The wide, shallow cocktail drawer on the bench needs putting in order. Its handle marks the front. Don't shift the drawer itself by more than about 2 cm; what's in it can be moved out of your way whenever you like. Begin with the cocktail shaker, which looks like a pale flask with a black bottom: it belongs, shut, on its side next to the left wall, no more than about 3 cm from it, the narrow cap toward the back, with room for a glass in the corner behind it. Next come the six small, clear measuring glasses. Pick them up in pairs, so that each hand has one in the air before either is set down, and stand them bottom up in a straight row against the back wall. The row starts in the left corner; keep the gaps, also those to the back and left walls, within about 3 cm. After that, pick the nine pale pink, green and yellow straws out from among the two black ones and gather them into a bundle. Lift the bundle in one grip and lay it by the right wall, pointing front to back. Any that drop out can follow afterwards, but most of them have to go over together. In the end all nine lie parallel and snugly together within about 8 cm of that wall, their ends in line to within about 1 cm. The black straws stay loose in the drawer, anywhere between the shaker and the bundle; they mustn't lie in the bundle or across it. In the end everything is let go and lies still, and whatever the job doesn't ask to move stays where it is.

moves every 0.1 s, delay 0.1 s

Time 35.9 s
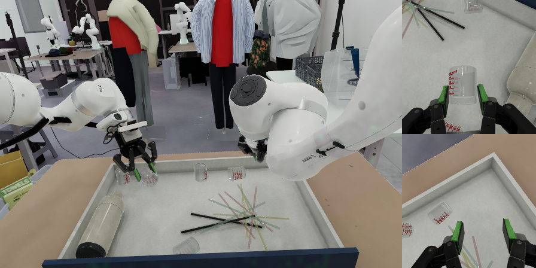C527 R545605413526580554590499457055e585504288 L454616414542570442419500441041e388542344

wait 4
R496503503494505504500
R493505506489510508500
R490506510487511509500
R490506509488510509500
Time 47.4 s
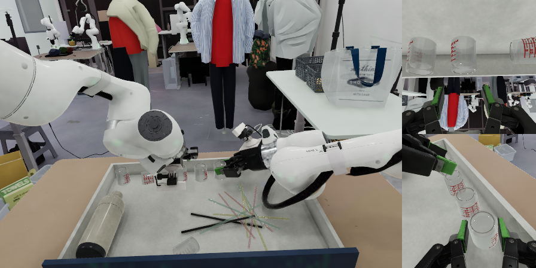C527 R509626436420545540544500590041e634562338 L477615437502569572400500503055e409516316

R501501502500500501514
R500500501500500501514
R500500501500500501514
R501499501501500501508
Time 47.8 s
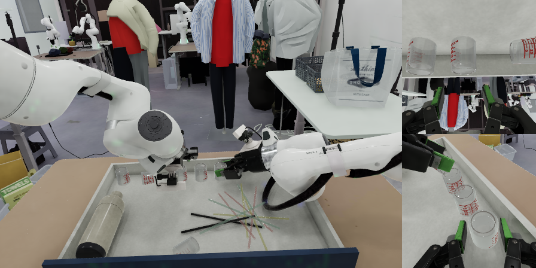C527 R509627436420545539544501590055e634564338 L477615437502569572400500503055e409516316

R501498502
R501498501
R500488501
R500481500
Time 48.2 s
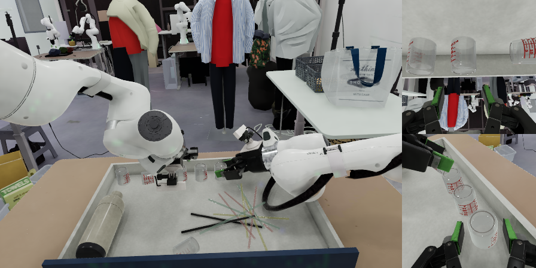C527 R509625436419544540544500590055e635564338 L477615437502569572400500503055e409516316

R501484499
R502489498
R501490499
R500488500
